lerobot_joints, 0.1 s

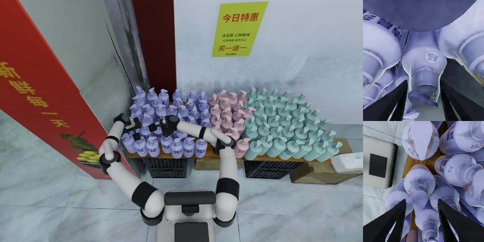R joints -77 7 -66 -85 5 50 -73, 460 121 243, -2 17 -98, 96 26 2, 48. L joints -77 46 -76 -61 -49 -44 -38, 535 345 195, 30 14 -94, -40 92 1, 48. Camera -126 30 1308, 53 -1 -85, -2 -100 0
{"right_j1.pos": -76.6, "right_j2.pos": 7.4, "right_j3.pos": -66.1, "right_j4.pos": -84.6, "right_j5.pos": 5.3, "right_j6.pos": 49.7, "right_j7.pos": -72.8, "right_grip.pos": 53, "left_j1.pos": -76.7, "left_j2.pos": 46.5, "left_j3.pos": -75.6, "left_j4.pos": -61.1, "left_j5.pos": -49.2, "left_j6.pos": -44.0, "left_j7.pos": -38.1, "left_grip.pos": 53}

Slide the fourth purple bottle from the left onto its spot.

{"right_j1.pos": -73.3, "right_j2.pos": 6.5, "right_j3.pos": -67.9, "right_j4.pos": -83.5, "right_j5.pos": 4.7, "right_j6.pos": 49.3, "right_j7.pos": -70.4, "right_grip.pos": 55, "left_j1.pos": -76.7, "left_j2.pos": 46.5, "left_j3.pos": -75.6, "left_j4.pos": -61.1, "left_j5.pos": -49.2, "left_j6.pos": -44.1, "left_j7.pos": -38.1, "left_grip.pos": 54}
